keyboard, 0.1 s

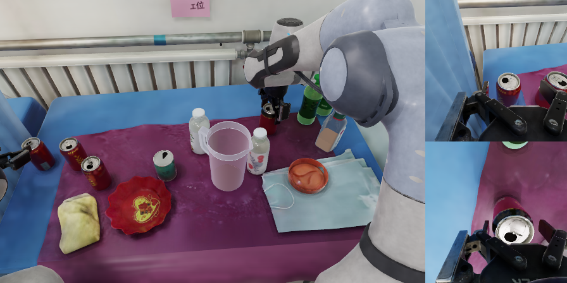R 186 734 722, -1 100 0, 39 0 -92, 88. L -591 656 531, 2 41 91, 100 1 -3, 88. Camera 818, -2 77 64, 100 2 0

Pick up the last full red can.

L> x1
